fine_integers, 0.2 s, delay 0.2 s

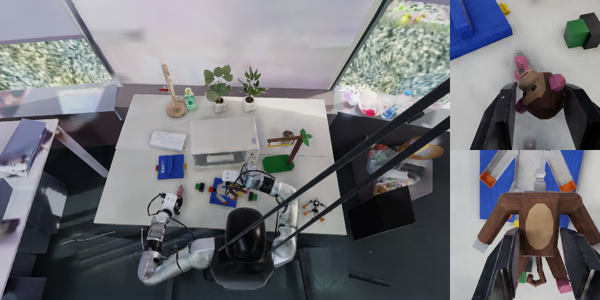R 293 20 95, 2 28 -96, 100 -3 1, 32. L 234 287 56, 78 -19 -59, -31 -95 -10, 33. Camera -84 47 1137, 47 3 -88, 5 -100 -1
29326,1999,9543,-21051,-20435,-3153,3154,23361,28700,5609,27065,-4947,13954,3254

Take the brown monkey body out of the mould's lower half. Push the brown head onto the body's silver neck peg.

26970,-1806,9631,-18628,-22149,-2351,0,22713,23942,5941,25342,-7591,15226,0
